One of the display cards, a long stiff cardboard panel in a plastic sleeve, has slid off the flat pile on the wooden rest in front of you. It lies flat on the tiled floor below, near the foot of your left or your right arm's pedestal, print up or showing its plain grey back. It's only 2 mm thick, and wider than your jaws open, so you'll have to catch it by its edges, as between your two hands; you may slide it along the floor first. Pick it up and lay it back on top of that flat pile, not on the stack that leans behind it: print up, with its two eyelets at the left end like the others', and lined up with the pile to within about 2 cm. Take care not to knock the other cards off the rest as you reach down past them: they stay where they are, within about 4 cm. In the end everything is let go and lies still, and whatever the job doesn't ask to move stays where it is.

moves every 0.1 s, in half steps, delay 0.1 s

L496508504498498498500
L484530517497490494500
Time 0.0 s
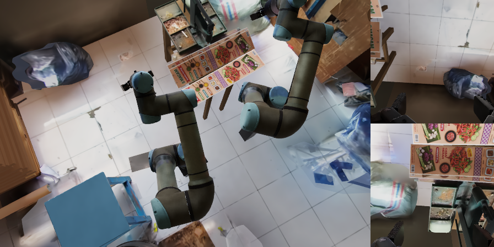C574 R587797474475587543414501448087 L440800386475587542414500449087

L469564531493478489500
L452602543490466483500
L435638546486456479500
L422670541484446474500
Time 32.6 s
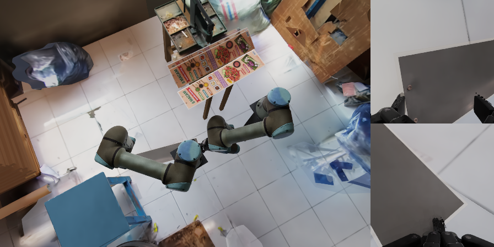C574 R526999363441577526540500591000 L403999325550586505586450512088

L504474502502498482500
L504474502504496482500
L504470504504494480500
L500470504504494480500
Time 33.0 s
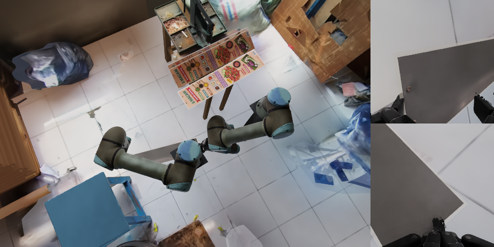C574 R526999363441577526540500591000 L404999325559580507579440513088

L497466506504494480500
L498464504504494480500
L496474504503496486500
L496476504503494486500
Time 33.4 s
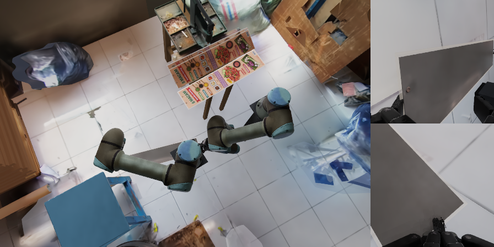C574 R526999363441577526540500592000 L404999325570571511569429514088

L497474506506494484500
L502474504504494484500
L502474504506494484500
L504472502504492482500
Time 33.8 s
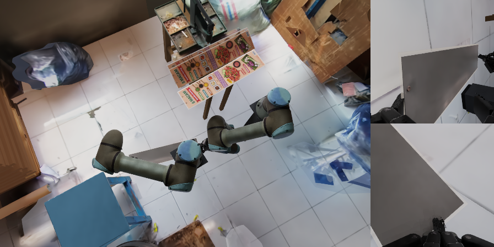C574 R526999363441577526540500592000 L404999326575564515562423515088

L502472502506492484500
L502474502506494484500
L502476502505494486500
L500474504506494484500
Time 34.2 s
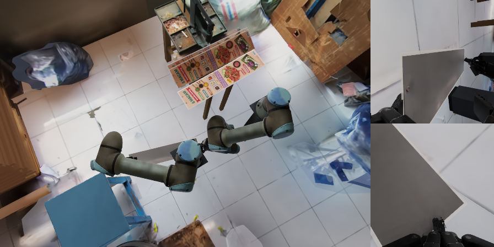C574 R526999363441577526540500592000 L405999327580556520554417515088

L502482502503494490500
L500492502503498494460
L500498500500498500460
L500498500500500500460
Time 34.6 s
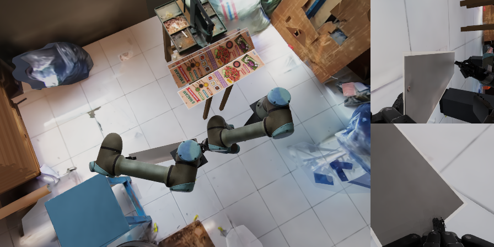C574 R526999363441577526540500592000 L404999327583551524549414514078

L502498500500500500460
L496498502500500500460
L496498502500500500460
L498498500500500500470
